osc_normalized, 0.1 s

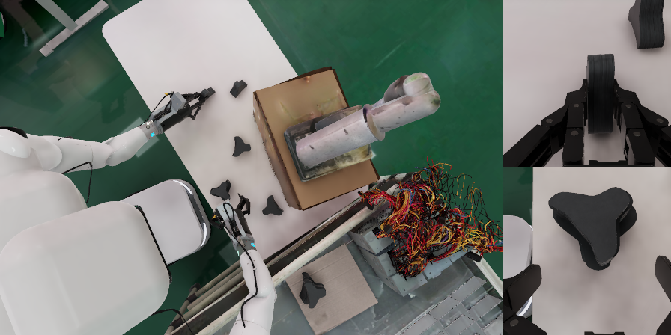R 291 -29 64, -5 62 -78, 100 9 1, 96. L 370 401 32, 86 29 -42, 32 -95 0, 20. Camera 390 -27 1220, 3 7 -100, 92 -40 0

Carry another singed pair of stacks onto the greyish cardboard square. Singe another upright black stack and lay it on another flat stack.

[-0.004, -0.016, 0.016, 0.000, 0.005, 0.002, -1.00, 0.000, 0.000, 0.000, 0.000, 0.000, 0.000, 1.00]
